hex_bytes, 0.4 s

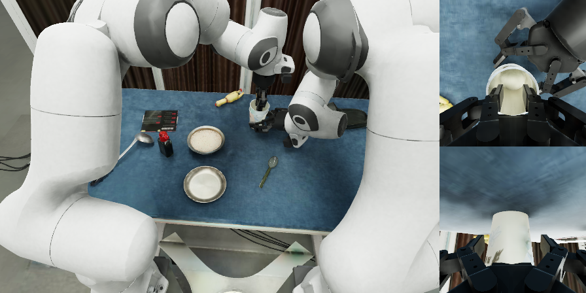R 148 706 723, -63 50 60, -69 0 -72, 76. L 144 638 728, -1 100 1, -1 1 -100, 28. Camera 746, 0 77 64, 100 0 0

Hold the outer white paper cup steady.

7EE7FF7FA8047FA7F11B2800800800800800800AA8
